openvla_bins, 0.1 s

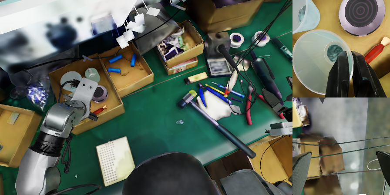R 329 -27 466, -57 -79 20, 6 -29 -96, 81. L -202 24 633, -7 -9 99, 93 37 10, 5. Camera 651, 0 -36 -93

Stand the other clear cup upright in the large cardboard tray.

128 128 128 128 128 128 255 128 128 128 128 128 128 2
